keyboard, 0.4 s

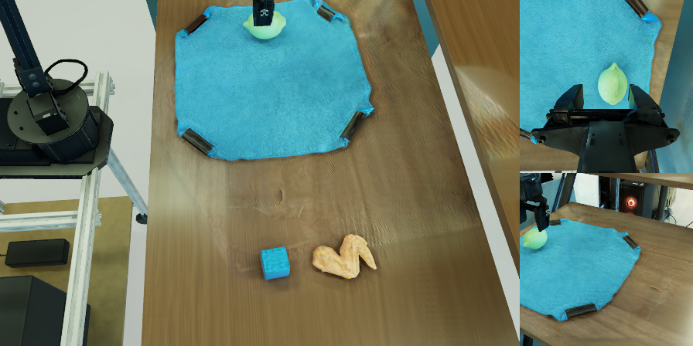R -1 456 504, -1 100 2, -7 -2 100, 55. Camera 530, -1 89 45, 100 1 0

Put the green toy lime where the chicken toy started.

> a1 f8 w4 k1 j1
